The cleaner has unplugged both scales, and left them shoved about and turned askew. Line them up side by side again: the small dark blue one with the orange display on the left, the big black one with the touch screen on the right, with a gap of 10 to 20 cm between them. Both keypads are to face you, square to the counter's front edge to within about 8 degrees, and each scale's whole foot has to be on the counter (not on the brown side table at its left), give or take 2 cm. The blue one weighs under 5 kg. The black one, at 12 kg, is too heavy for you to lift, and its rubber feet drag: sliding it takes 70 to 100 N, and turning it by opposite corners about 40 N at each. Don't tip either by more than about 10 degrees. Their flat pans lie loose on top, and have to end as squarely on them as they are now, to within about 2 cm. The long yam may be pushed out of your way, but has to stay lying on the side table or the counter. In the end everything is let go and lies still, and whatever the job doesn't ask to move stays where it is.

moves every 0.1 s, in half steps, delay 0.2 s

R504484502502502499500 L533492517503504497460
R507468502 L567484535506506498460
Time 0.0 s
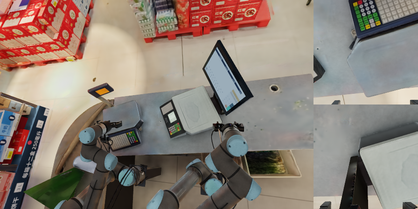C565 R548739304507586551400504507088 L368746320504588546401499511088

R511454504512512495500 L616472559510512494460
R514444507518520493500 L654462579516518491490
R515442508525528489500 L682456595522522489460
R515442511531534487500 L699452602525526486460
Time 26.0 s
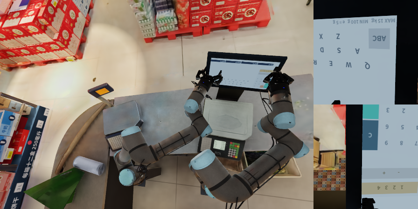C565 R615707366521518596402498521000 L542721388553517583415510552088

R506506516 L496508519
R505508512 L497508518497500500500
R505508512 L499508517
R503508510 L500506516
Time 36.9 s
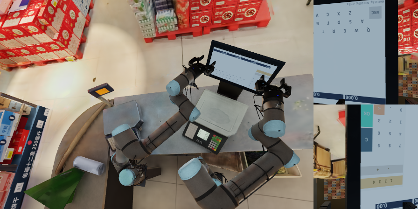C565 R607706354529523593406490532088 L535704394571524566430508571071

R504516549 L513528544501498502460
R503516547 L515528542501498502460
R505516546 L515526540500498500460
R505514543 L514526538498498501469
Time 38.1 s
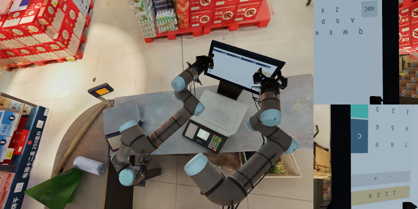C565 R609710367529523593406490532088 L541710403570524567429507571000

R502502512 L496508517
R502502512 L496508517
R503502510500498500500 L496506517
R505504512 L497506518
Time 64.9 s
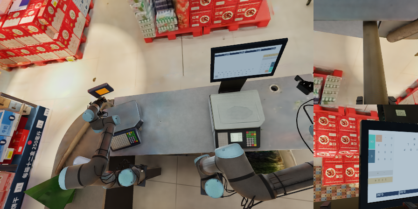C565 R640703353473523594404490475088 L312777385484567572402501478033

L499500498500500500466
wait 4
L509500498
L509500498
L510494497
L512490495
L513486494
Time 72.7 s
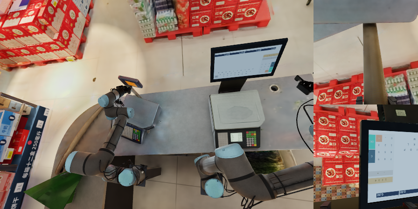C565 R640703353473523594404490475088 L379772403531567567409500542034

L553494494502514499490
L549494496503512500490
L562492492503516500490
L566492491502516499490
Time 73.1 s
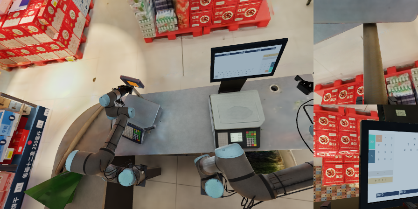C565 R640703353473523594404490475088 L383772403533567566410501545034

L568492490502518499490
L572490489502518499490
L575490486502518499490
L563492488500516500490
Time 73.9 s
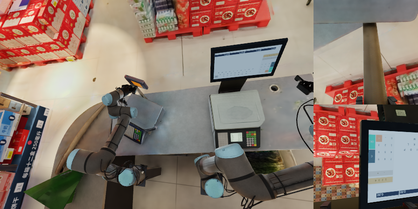C565 R640703353473523594404490475088 L392773402539568563415500552034

L578488481503520500490
L583486480503520500490
L581486478502520499490
L567488480502516499490
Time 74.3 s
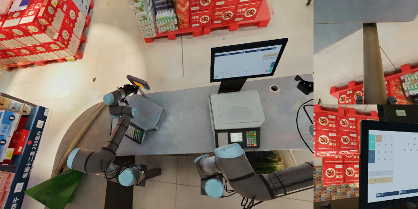C565 R640703353473523594404490475088 L397773401541568561417500555034

L560488481502516499490
L551490483502514499490
L551490483502514499490
L551492483502514499490
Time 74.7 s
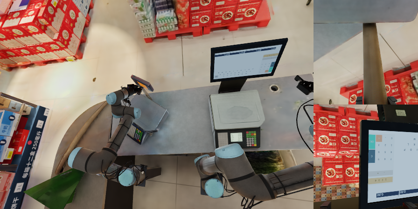C565 R640703353473523594404490475088 L404772399545568558421500561034

L554492480502514499490
L550492481502512499490
L563490478502516499490
L566492476502516499490
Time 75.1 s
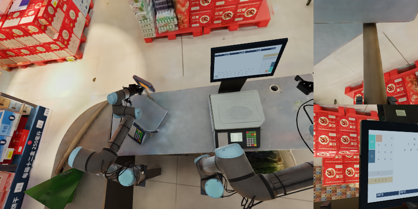C565 R640703353473523594404490475088 L408772398547567557423500563034

L563490475502516499490
L567490474502516499490
L568490472502518499490
L560490472500516500490
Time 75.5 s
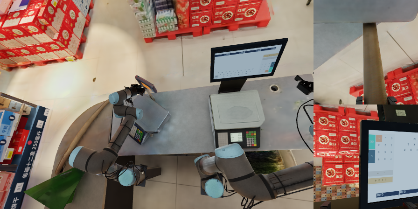C565 R640703353473523594404490475088 L413772397549567555426500567034

L559492474500516500490
L552492477500512500490
L550492476500512500490
L550492476502512499490
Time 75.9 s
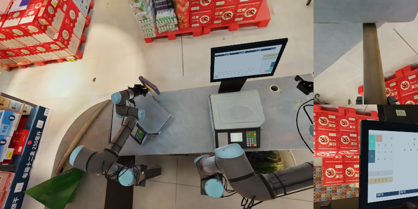C565 R640703353473523594404490475088 L420772394553567552430500571034

L558490472502514499490
L561488470502516499490
L564488467502516499490
L554488470502514499490
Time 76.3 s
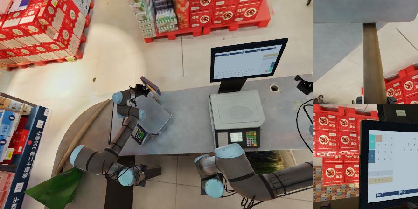C565 R640703353473523594404490475088 L423773393554568550432500573034

L561488467502516499490
L554488470502514499490
L544494478502512499490
L540498485502510499490
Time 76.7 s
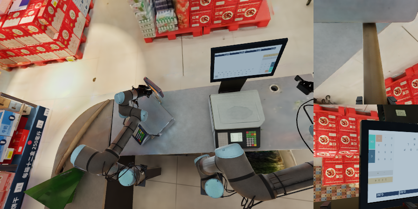C565 R640703353473523594404490475088 L429772390556567548435500576034

L537500487502508499490
L536504490502506499490
L530502493
L527504495
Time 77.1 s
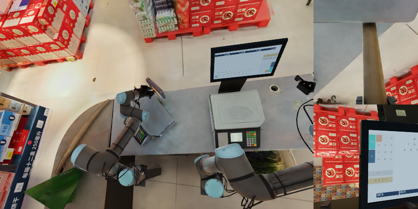C565 R640703353473523594404490475088 L433773388558567546438500579034

L523504496
L521506498
L520508499500504500490
L517508499
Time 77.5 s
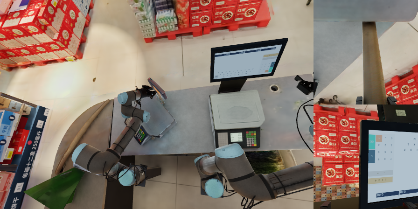C565 R640703353473523594404490475088 L435773388559567545439500579034

L514508498
L514510498
L514510498
L514510498
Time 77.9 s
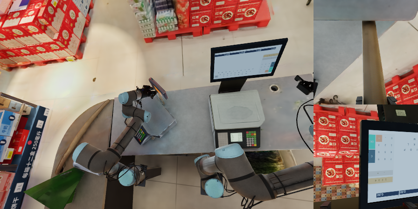C565 R640703353473523594404490475088 L436774388559567545439500579034

L513512500
L510514499
L510516499
L507518499
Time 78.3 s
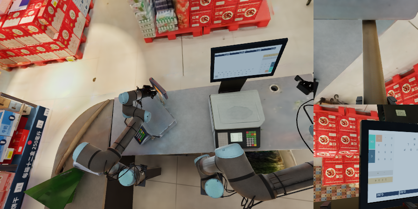C565 R640703353473523594404490475088 L437774389559567545440500580034

L507520499
L506520498
L503522497
L503524497
L502526499
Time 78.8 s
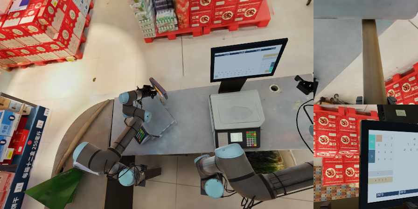C565 R640703353473523594404490475088 L437774389560566545440499580034

L502528499
L500526497
L500524497
L500524497
L500524497
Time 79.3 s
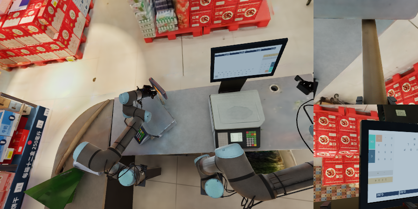C565 R640703353473523594404490475088 L437775389560566546440499580034

L500500500500500500490
L500500500
L500498500
L500496500
L499496498
L497496497
L496494495
L496494495
L496494495
L497496497
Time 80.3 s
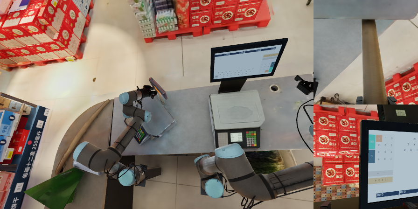C565 R640703353473523594404490475088 L437775389560566546440499580034

L497496497
L499496498
L499496498
L499496498
L499498498
L499498498
L499498498500500500540
L499496498500500500540
L499496498500500500540
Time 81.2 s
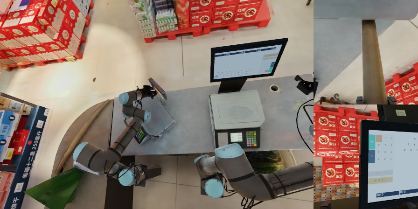C565 R640703353473523594404490475088 L437775389560566546440499580034

L499496498500500500540
L499496498500500500540
L500498497500500500536
L500498497500500500522
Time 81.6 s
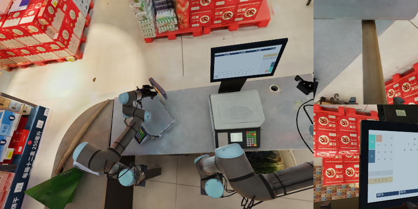C565 R640703353473523594404490475088 L437775389560566546440499580058

L500498497500500500514
L500500500500500500513
L500502500500500500505
hold
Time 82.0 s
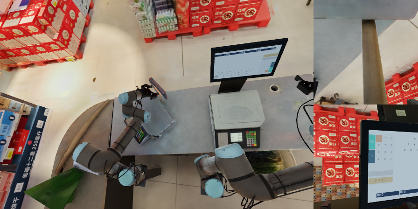C565 R640703353473523594404490475088 L437774389560566546440499580085

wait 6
L489500491
L478500480
L461492454
L449480433502498499500
L461454417500496497500
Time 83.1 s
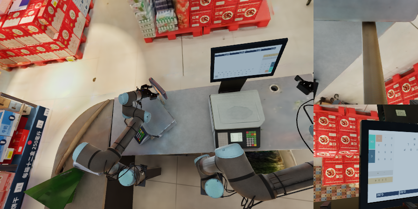C565 R640703353473523594404490475088 L436775388560566546440499580087

L479430407500494497500
L502404419500494497500
L523384431500494497500
L532378452
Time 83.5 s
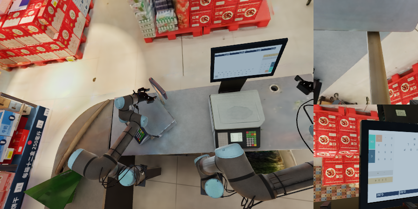C565 R640703353473523594404490475088 L431771379559566547439500579087

L534374469500496497500
L530384483
L525396492
L517424496
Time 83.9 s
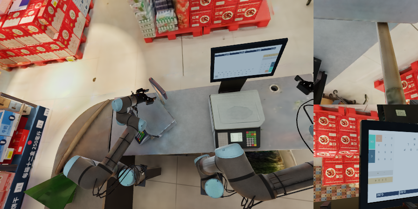C565 R640703353473523594404490475088 L434757373559565548437500578087

L513448497
L509468498
L506482498
L505488496
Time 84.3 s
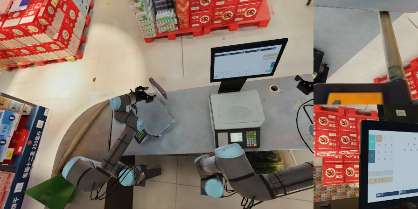C565 R640703353473523594404490475088 L436748373559565548436501577087

L503492497
L503494497
L502496499
hold
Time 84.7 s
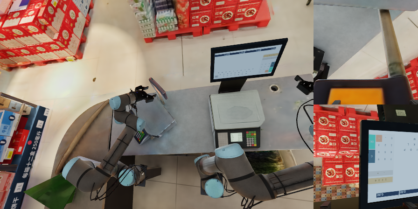C565 R640703353473523594404490475088 L436746372559565548436501577087

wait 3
L508502509
L514502520
L517504523
L520506527500502500500
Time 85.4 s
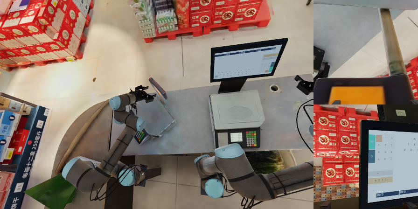C565 R640703353473523594404490475088 L437746372559564548436500577087

L522508529
L522508526
L522508523498502501500
L521508522
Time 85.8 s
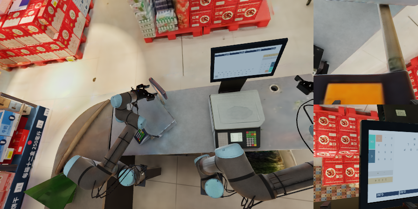C565 R640703353473523594404490475088 L439746375559564548437500577087

L520508520498502504500
L518508521
L517508523497500505500
L518508524497500505500
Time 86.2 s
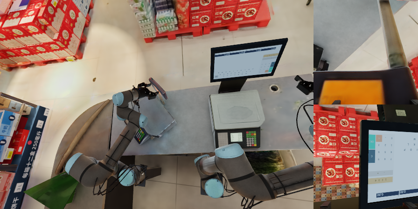C565 R640703353473523594404490475088 L441747378559565548437500578087

L518508524497498505500
L514506520498494504500
L510506515497492503500
L509506511498488501500
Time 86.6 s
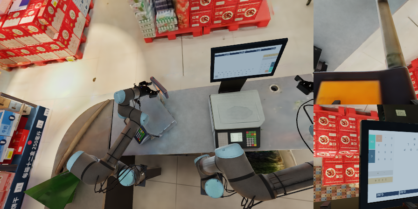C565 R640703353473523594404490475088 L443747380558567547437500578087

L506506508498484501500
L506506508498482501500
L506504508500478500500
L506506510500472500500
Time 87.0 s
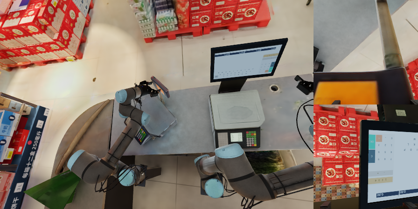C565 R640703353473523594404490475088 L444747381556567548435500576087

L508506512500470500500
L509506514500464500500
L506506513500464500500
L506504510500468500500
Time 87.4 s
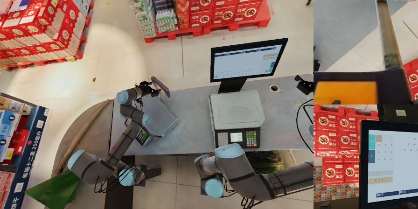C565 R640703353473523594404490475088 L444747382552568552430500571088

L506504513500464500500
L505504512500466500500
L503504510500468500500
L502504509500470500500
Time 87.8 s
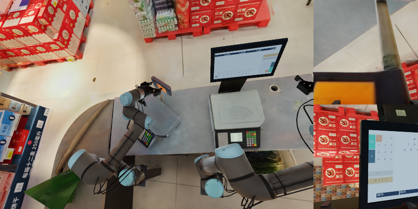C565 R640703353473523594404490475088 L445747383545568558421500562088

L501504507500472500500
L502504509500470500500
L502506509500470500500
L499504508500472500500
